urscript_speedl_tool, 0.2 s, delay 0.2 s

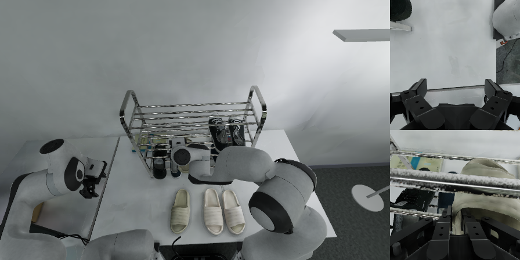R -119 868 565, -17 79 58, 98 6 20, 11. L -458 767 321, 3 100 1, -5 1 -100, 85. Camera 1135, -1 76 65, 100 2 0

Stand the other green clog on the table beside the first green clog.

speedl(in_tool([-0.023, -0.043, -0.036, -0.14, -0.09, -0.26]), a=5) # right
rq_move(255) # right
speedl(in_tool([0.000, 0.000, 0.000, 0.00, 0.00, 0.00]), a=5) # left
rq_move(1) # left
